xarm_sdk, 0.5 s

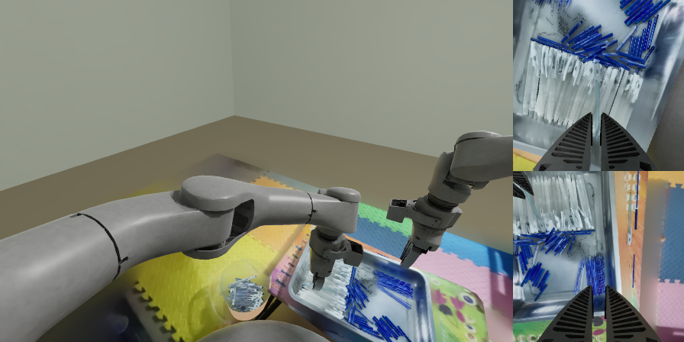R 450 -438 121, 5 -3 -100, 82 -57 6, 21. L 431 -173 31, 4 -2 -100, -97 22 -4, 14. Base. Camera 35 25 677, 87 0 -50, 0 -100 1
right.set_servo_cartesian([450.0, -438.1, 121.0, 176.5, 0.0, 55.1])
right.set_gripper_position(148)
left.set_servo_cartesian([431.2, -172.7, 31.2, -177.7, -0.6, -102.7])
left.set_gripper_position(102)
base.move(0.0, 0.0, 0.0)

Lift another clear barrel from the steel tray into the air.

right.set_servo_cartesian([449.9, -438.1, 120.9, 176.5, 0.0, 55.1])
right.set_gripper_position(155)
left.set_servo_cartesian([432.3, -173.1, 29.8, -177.7, -0.6, -102.7])
left.set_gripper_position(104)
